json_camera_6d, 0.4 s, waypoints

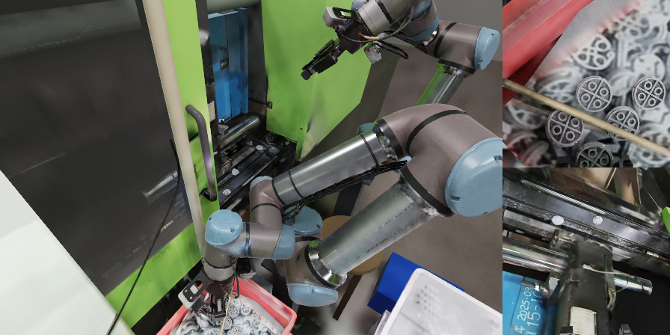R 154 -266 720, -68 43 59, -25 63 -74, 38. L -101 382 700, -15 85 50, 25 52 -82, 39. Camera 780, 0 -76 -64
{"right": {"position": [0.154, -0.266, 0.720], "rotation": [0.687, 0.651, 0.323, -0.248, 0.628, -0.738], "gripper": 0.038}, "left": {"position": [-0.101, 0.382, 0.700], "rotation": [0.957, 0.001, 0.291, 0.248, 0.520, -0.818], "gripper": 0.039}}

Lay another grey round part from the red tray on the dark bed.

{"right": {"position": [0.154, -0.266, 0.720], "rotation": [0.688, 0.650, 0.323, -0.247, 0.628, -0.738], "gripper": 0.038}, "left": {"position": [-0.101, 0.386, 0.703], "rotation": [0.957, 0.001, 0.291, 0.248, 0.520, -0.817], "gripper": 0.039}}
